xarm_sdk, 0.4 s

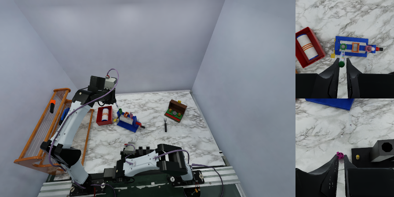R 159 45 96, 91 -5 -40, -11 -99 -13, 11. L 416 124 308, 67 -31 -67, -39 -92 3, 11. Camera -111 -68 879, 67 -4 -74, -8 -100 -2
right.set_servo_cartesian([158.8, 45.1, 95.8, -162.5, -64.9, -22.5])
right.set_gripper_position(109)
left.set_servo_cartesian([416.3, 123.8, 308.3, 177.2, -47.5, -20.9])
left.set_gripper_position(109)

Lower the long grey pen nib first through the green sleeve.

right.set_servo_cartesian([165.1, 19.5, 80.8, -178.2, -69.7, -7.5])
right.set_gripper_position(0)
left.set_servo_cartesian([419.0, 118.9, 309.8, 179.3, -48.0, -23.0])
left.set_gripper_position(0)
